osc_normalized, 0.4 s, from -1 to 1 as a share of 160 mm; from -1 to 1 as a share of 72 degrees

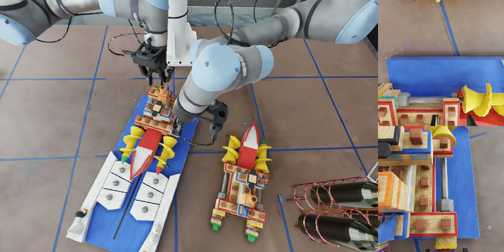R 338 -72 129, 25 -10 -96, -35 -94 0, 47. L 546 6 181, -9 -24 -97, 94 -35 0, 48. Camera 795 8 705, -42 7 -91, 6 100 5

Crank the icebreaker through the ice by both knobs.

[-0.170, 0.020, -0.099, 0.103, 0.016, 0.006, -0.09, -0.540, 0.201, 0.186, -0.007, -0.121, -0.230, -0.10]
